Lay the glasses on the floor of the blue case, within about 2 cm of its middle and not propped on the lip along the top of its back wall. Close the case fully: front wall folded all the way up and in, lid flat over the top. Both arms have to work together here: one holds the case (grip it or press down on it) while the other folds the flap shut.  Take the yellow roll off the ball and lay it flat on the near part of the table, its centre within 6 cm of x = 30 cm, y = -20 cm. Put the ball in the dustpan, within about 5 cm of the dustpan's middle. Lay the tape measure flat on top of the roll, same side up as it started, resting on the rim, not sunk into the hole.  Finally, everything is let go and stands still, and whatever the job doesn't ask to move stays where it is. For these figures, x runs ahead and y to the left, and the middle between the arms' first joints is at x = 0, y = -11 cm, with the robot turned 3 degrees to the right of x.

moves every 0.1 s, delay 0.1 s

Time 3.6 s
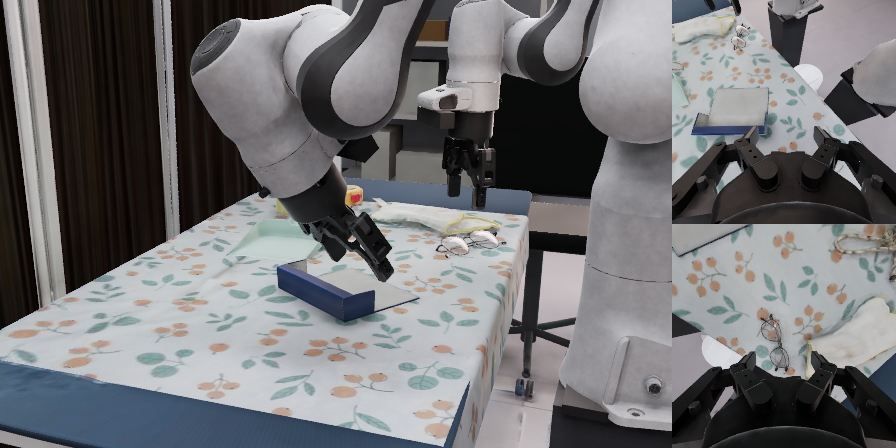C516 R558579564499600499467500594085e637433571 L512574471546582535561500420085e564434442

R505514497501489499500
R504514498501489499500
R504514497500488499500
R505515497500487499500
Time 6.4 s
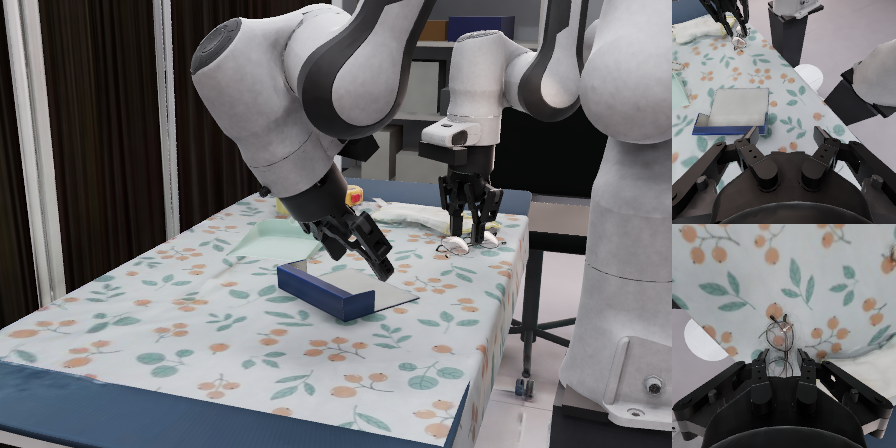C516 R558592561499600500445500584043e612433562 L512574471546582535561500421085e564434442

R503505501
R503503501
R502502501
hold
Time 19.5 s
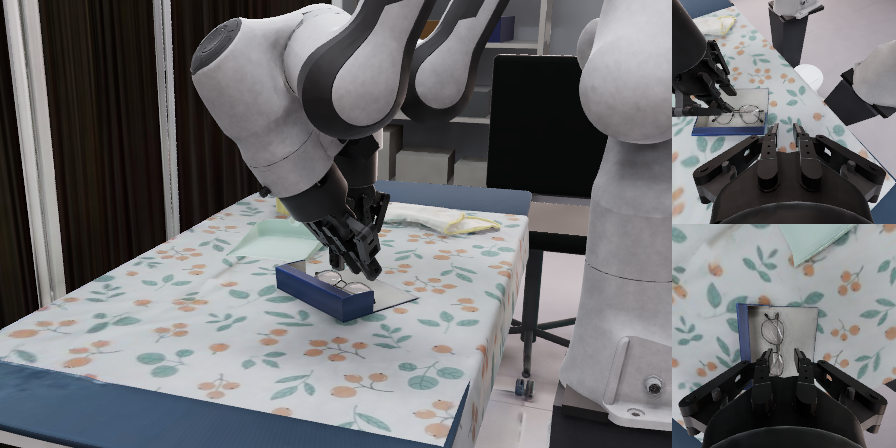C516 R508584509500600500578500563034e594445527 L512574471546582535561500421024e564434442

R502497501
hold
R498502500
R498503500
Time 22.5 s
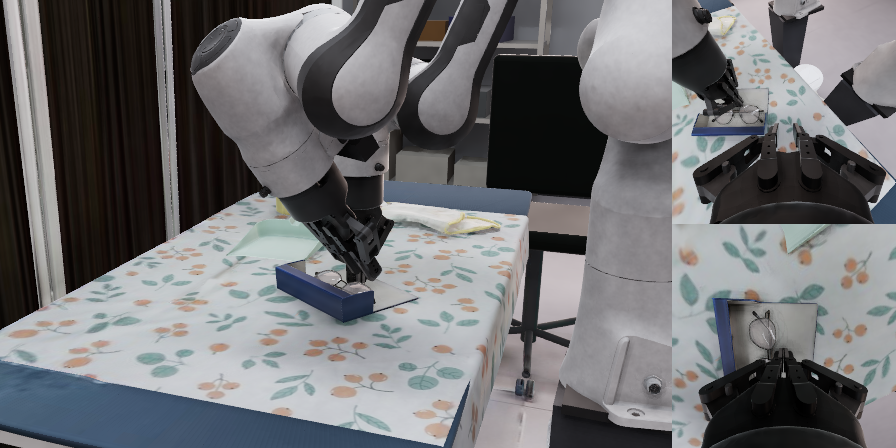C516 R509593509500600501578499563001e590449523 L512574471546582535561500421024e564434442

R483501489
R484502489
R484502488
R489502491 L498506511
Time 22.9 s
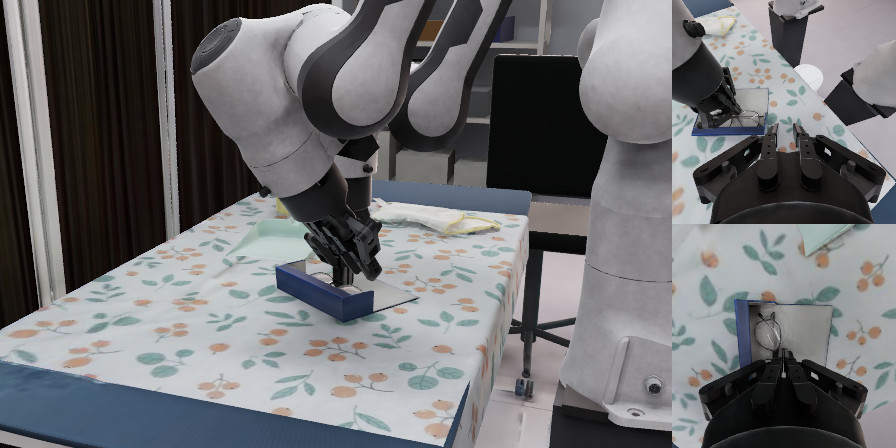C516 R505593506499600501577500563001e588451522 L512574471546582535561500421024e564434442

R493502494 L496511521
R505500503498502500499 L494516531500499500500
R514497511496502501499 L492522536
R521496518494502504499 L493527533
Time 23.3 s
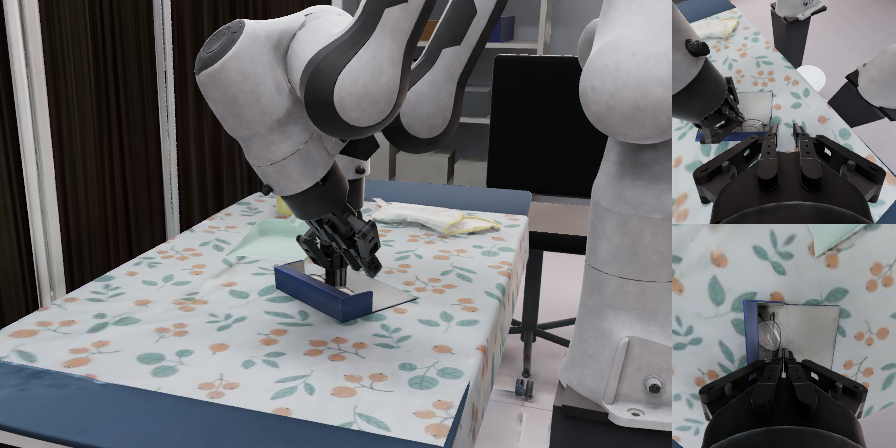C516 R503593504499600501577500563001e587452521 L513574476545582536561501421024e563434443

R526493524492501507499 L493530529498498499500
R528489529489500511499 L495531521
R529487533487499513499 L496531515
R528486536486499515499 L498531511
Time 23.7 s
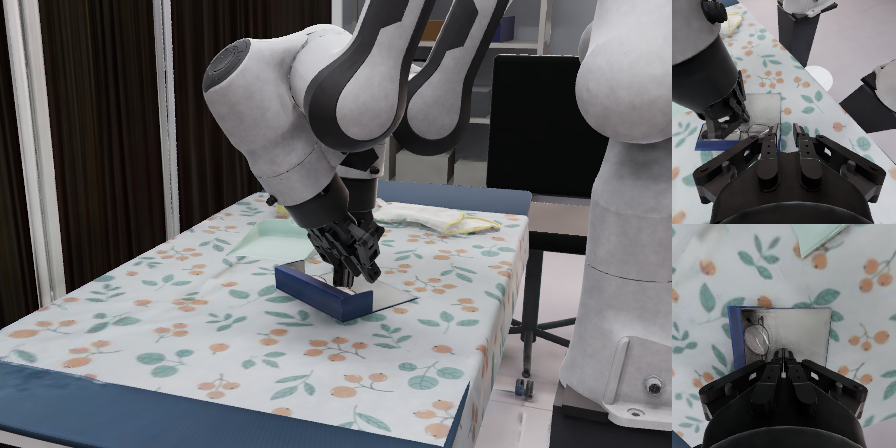C516 R506594509491599494578511561001e588450525 L513580484546582536562500422024e559436449

R525486535488499515499 L498530509
R522486531492498512499 L497524507
R516487527494498511499e500489544 L496518506
R514488521495498510499e500492538 L494513505
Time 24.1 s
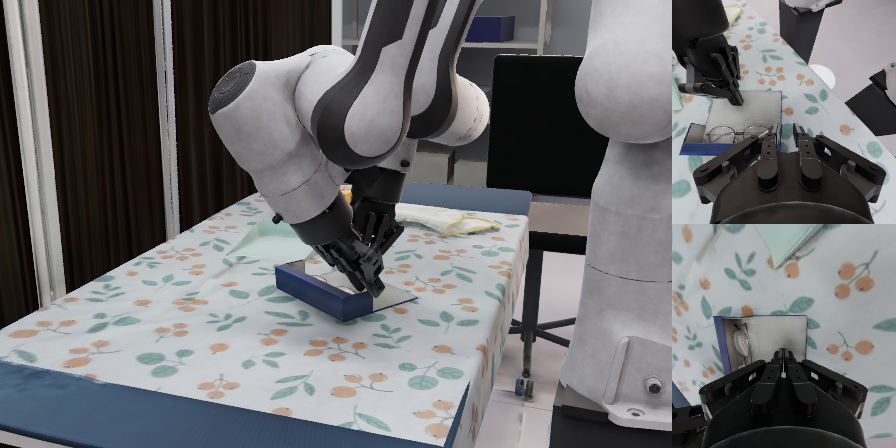C516 R511593517478596481576529558001e586446537 L514585485546581535563498422024e555438453

R512490520495498509499 L493510505
R509491518496498509499 L493509505
R504492516497498509499 L494509504
R504494513497498508499 L495509503
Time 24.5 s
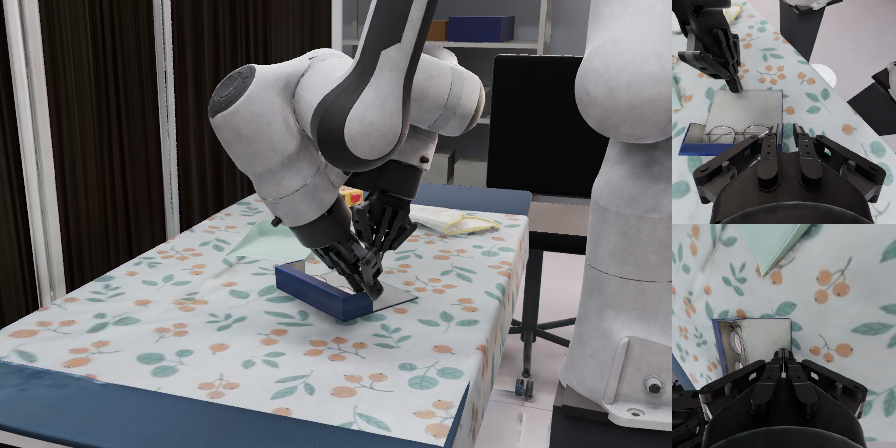C516 R515592522471593476574537556001e585445546 L514586486546581536563499422024e554438454

R505496511496498508499 L497507501
R506497511497498507499 L498505500
R506497511497498506499 L499501499
R508496509498498506499
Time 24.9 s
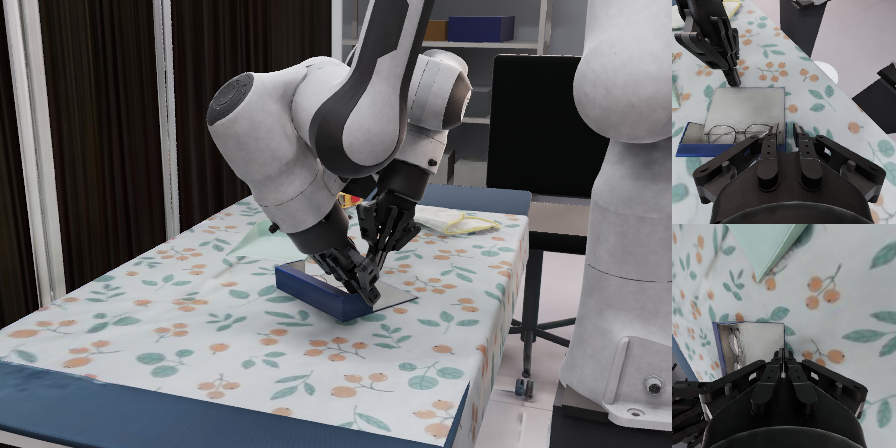C516 R516593525466590472572544554001e585445547 L513589487546582535562499422024e552439456

R511496508498498505499 L499497499
R513496508498498505499 L500497499
R513496508498498505499 L501497500
R513495507499499504499 L501497500
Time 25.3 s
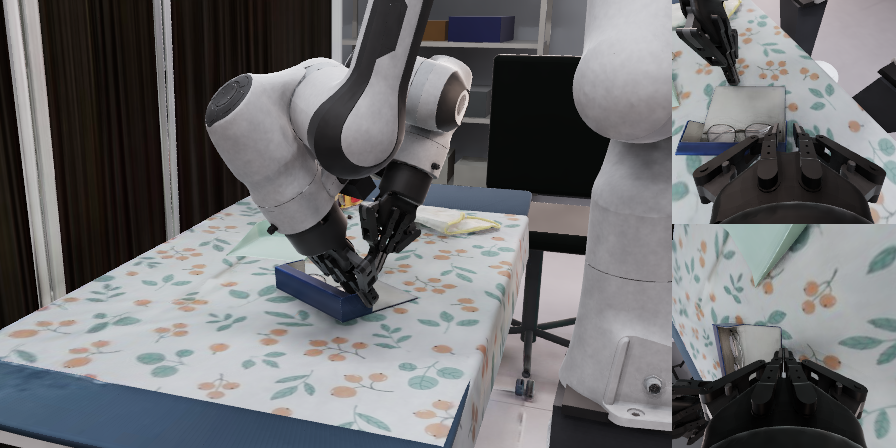C516 R516594527463588470570548554001e585445547 L512589486545582535562499422024e551440456

R512495506 L501497500
R512495506 L501497500
R511495505 L501497500
R511495504 L502497500
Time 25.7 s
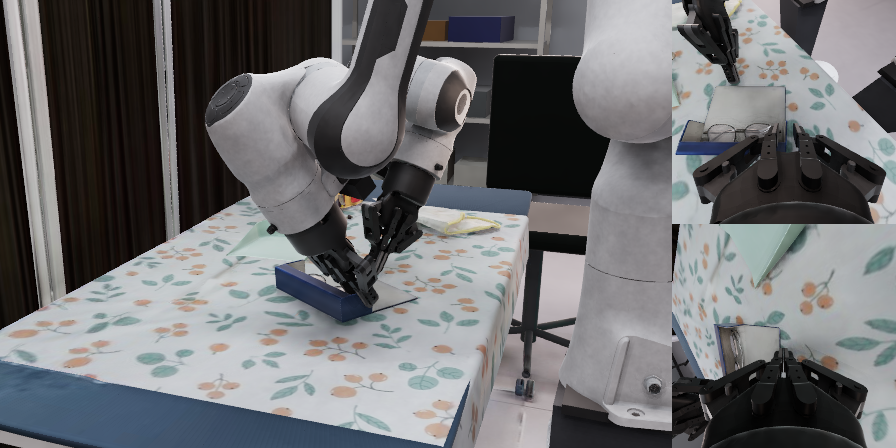C516 R517594527462587469569550553001e586444548 L512589486545582535562499422024e551440456

R510495504 L502498500
R509495503 L502498500
R506495502 L503498500
R502496500 L503499500
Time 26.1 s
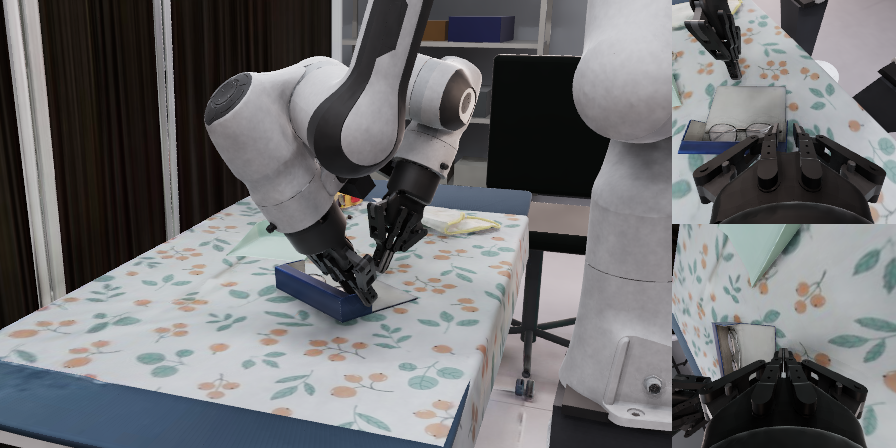C516 R519594529461587469568549554001e587443548 L512589486545582535563499422024e552439456

R499497499 L503499500
R498499499 L502500500
R498501499
R498502500
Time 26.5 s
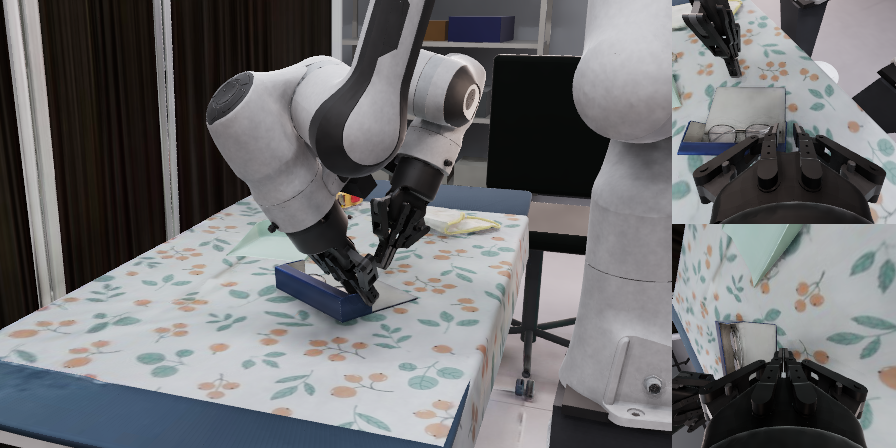C516 R520592529461586469567550554001e589442548 L512588486545582536563499422024e552439456

R499502500
R499502500
R499502500
R499502500
R499502500
R499502500
R499502500
R499502500
R499502500
R499502500
R498502500
R498501500
R498501500
hold
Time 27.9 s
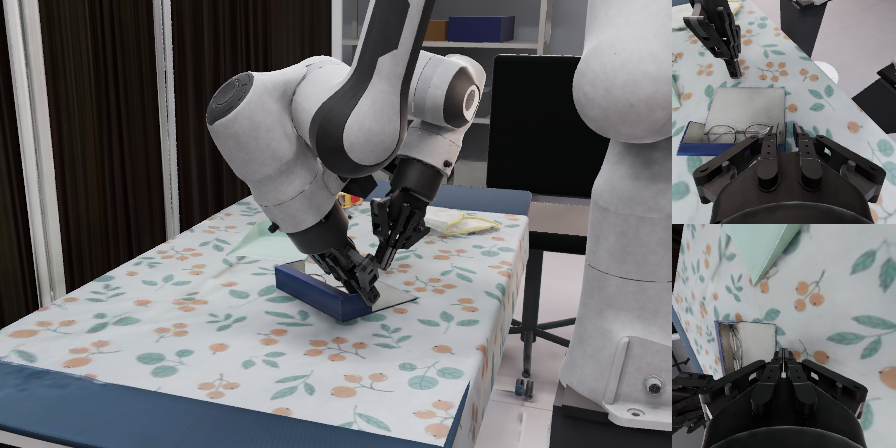C516 R520593528461587469568550554001e588443548 L513588486545582536563499422024e552439456

hold
hold
hold
hold
L500500500500500500476
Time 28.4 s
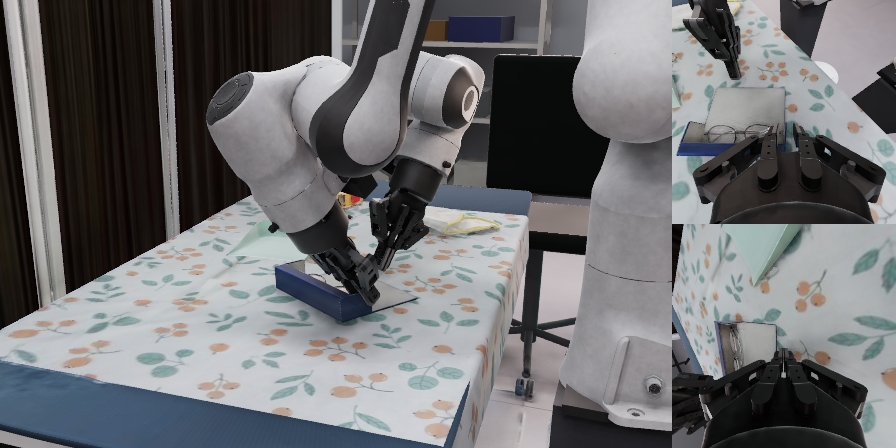C516 R519593528461586469568550554001e588443547 L513588486545582536563499422024e552439456

L500500500500500500476
L500500500500500500479
L500500500500500500488
L499499499501500499500
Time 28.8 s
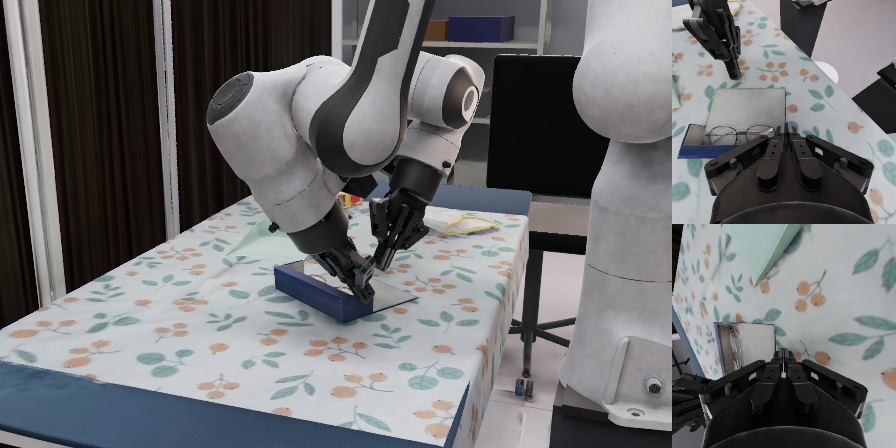C516 R519593528461586469568550554001e588443547 L513588486545582536562499422003e552439456

L499497499502500498500
L499495498504500495500
L497494498506500492497
L496495496508501490497
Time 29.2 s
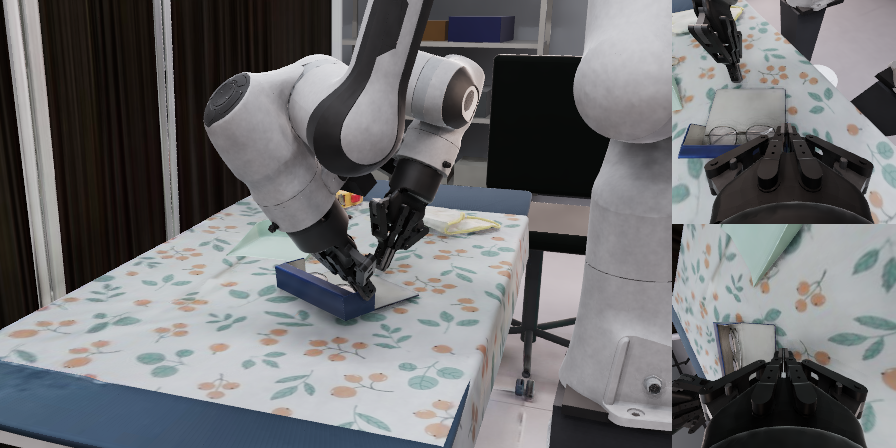C516 R519593528461586469568550554001e588443547 L513587487548580538563499422003e551439455

L494497495509501489497
L493500494509501490497
L493503494508501491497
R497500498 L494504495506501493497
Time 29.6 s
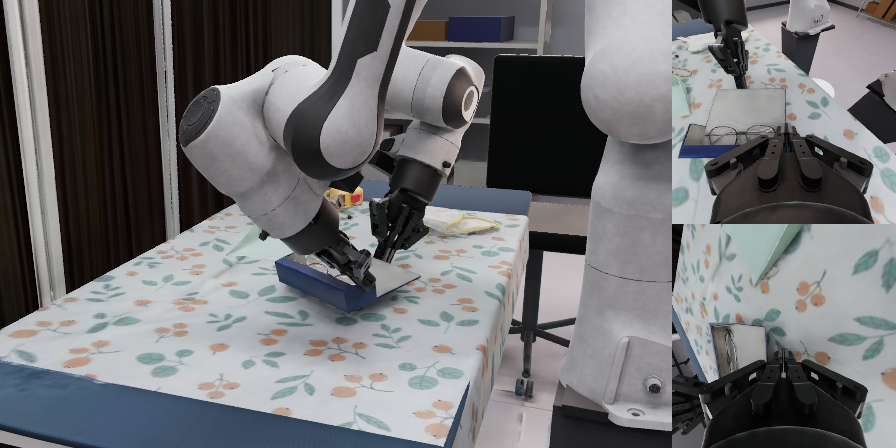C516 R519593528461586469568550554001e588443547 L513584487555571544563499422003e547441455

R493500495 L495505497505501495497
R489499492 L496505498503501497497
R486500489 L496504499
R487500487 L497504499501501501497
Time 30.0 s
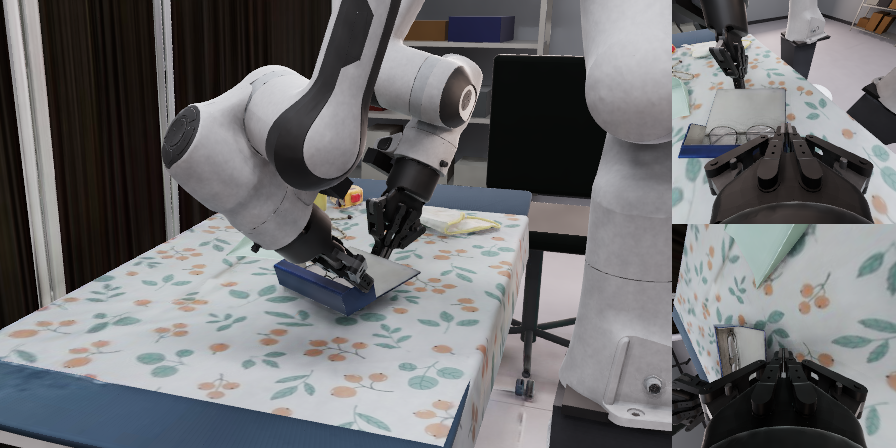C516 R517592528460586469567551554001e588443547 L512584486559566546562498422003e544444456

R490500487 L497504499500500502497
R491498486 L499505500498500505497
R491496485 L501506501496500508497
R489492484 L503507503493500510497
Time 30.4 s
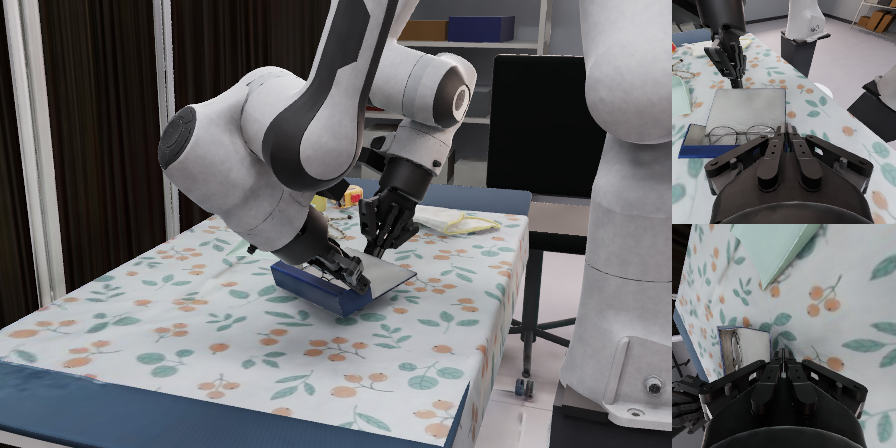C516 R515592527460586470567550554001e587444547 L511585485558567546562499422003e543444456

R489490484 L506506505492500512497
R487488483 L508503506491500512497
R485485480 L508503505491499513497
R482484479 L508503504492499511497
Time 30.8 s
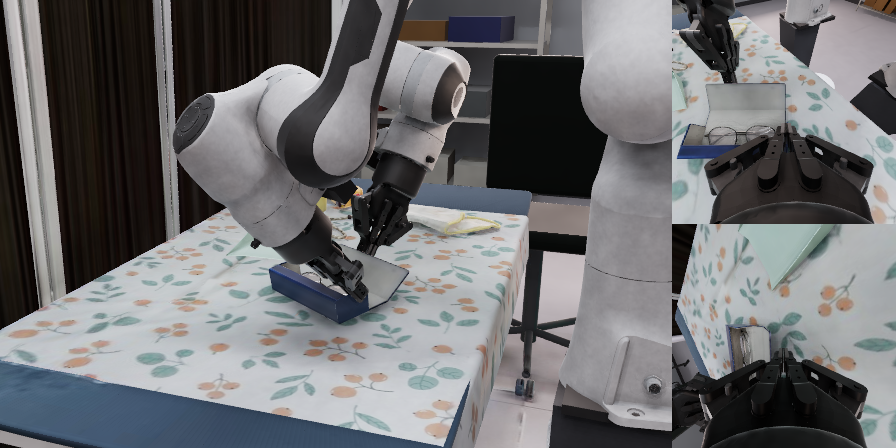C516 R512590524460587470568550554001e587444546 L511588485553575541562500421003e546442457

R481484480 L507503503493499509497
R480485482 L506502502494499506497
R480487483 L506501502496498504497
R485491487 L505501502496499503497
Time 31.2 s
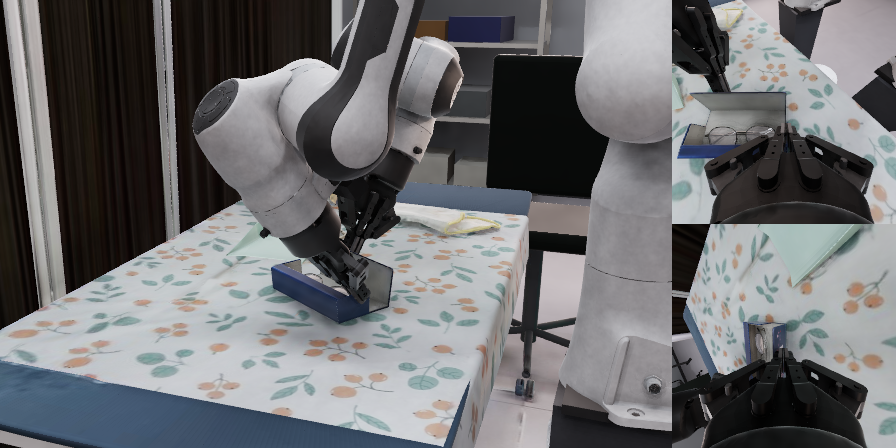C516 R506585518460586469567550554001e587444546 L511588486548579537561500421003e550440456

R487495488 L505500501497499503497
R488498489 L505500501497499503497
R489500489 L505500501497499502497
R490500490 L505500501
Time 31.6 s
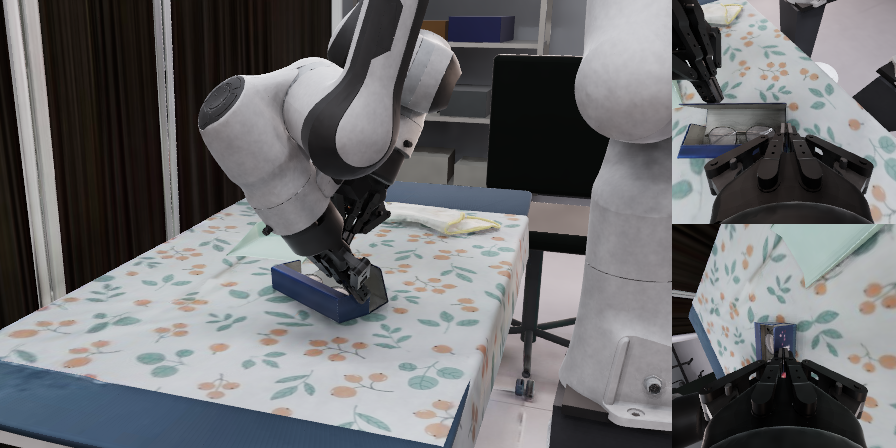C516 R502583516460586469567551554001e587444546 L511588486546581537562500421003e551440456

R491501490 L504500500
R491502491 L503500500
R491502491
R491503490
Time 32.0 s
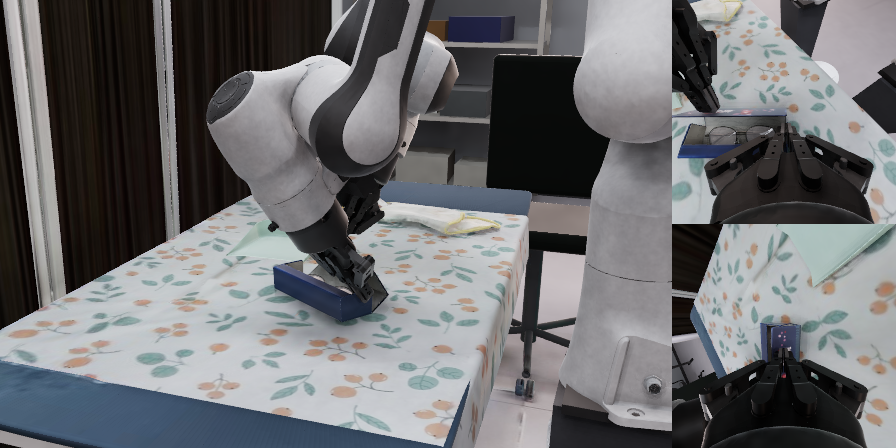C516 R500582514460586469567551554001e585445546 L512588487545582536562500422003e552439456

R493503492
R495503493
R497502495
R498502496
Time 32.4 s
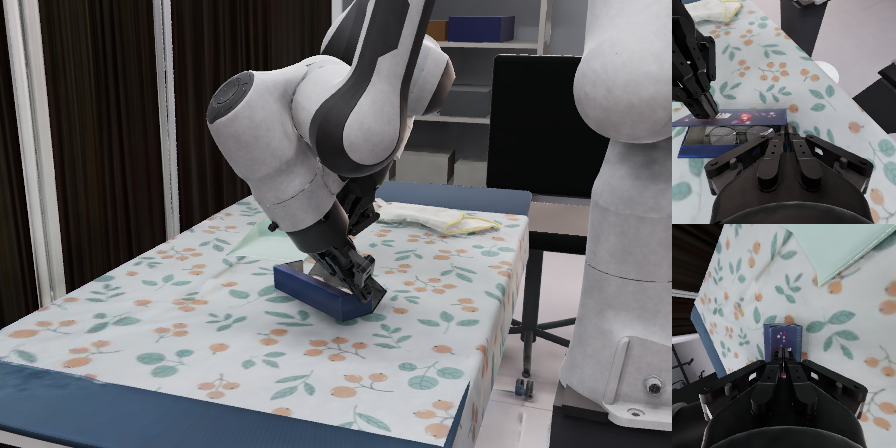C516 R498582513460586469567551554001e584446545 L512588487545582536562500422003e552439456

R499501496
R499501496
R499501496
R499501497
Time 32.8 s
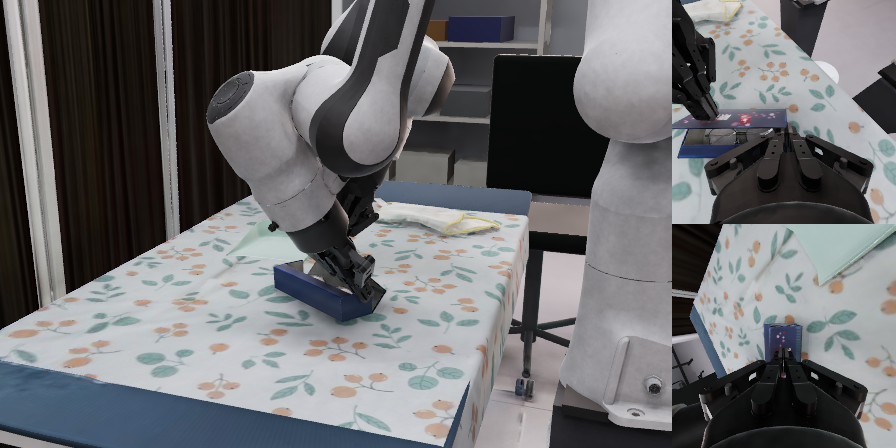C516 R498583512460586469568550554001e584446545 L513588487545582536562500422003e552439456

hold
hold
hold
hold
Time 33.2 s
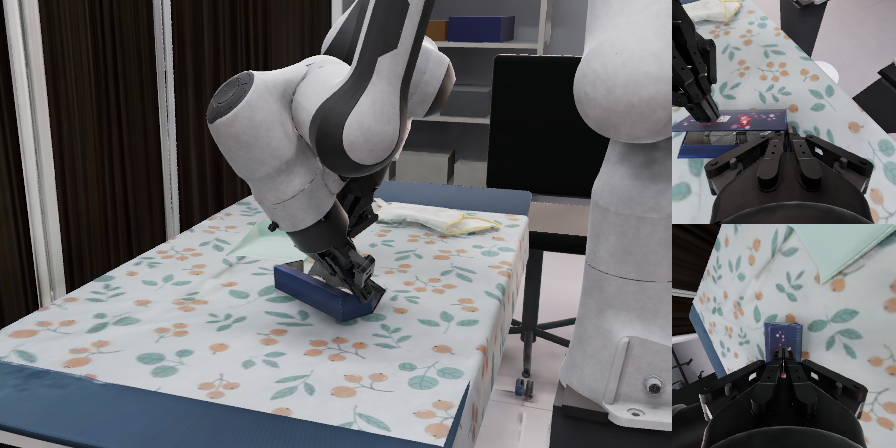C516 R498583511461587469568550554001e583446545 L513588487545582535562500422003e552439456

R503501504 L500500499500500500514
R507501507500502500499 L500500499500500500509
R508502507 L500500499500500500508
R508503507
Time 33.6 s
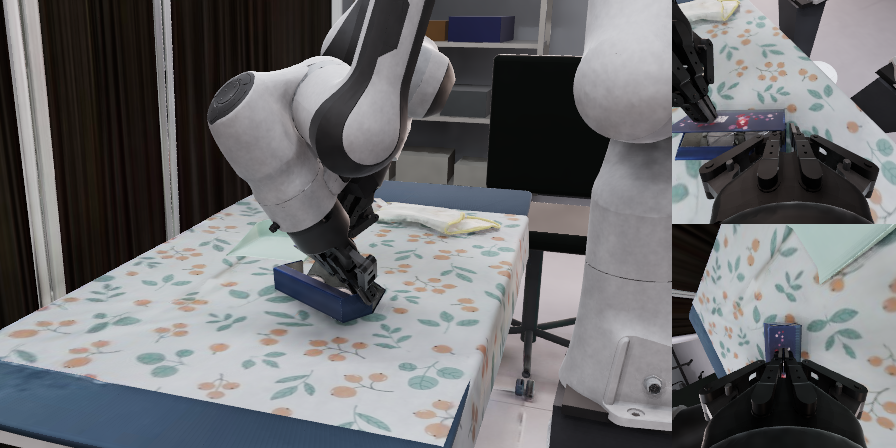C516 R498583512461587469569550553001e583446545 L513589486546582535562499421012e552439456

R507502506 L493493499
R505501504 L489486496
R505499503 L484478492
R504498502 L480471490
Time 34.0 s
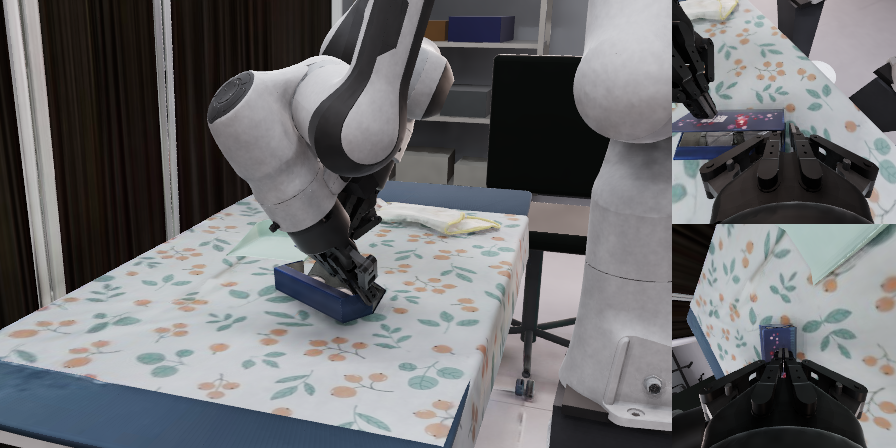C516 R499584513461587470570550552001e583446546 L513588485546582534561498421012e552439455

R501499499 L475465486
R498499497 L472461484
R495499495 L472456485
R493499493 L472453487501498501500
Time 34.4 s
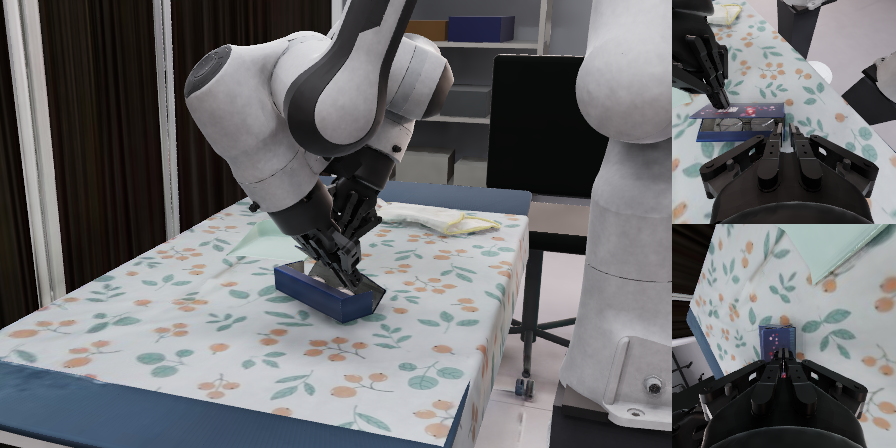C516 R499584513461587470569550552001e583446546 L507580481546582534561498421012e555437451

R492500492 L476457492
R491502491 L478459497496493505500
R490503490 L479462500492489508500
R489504490 L480461504489486510500
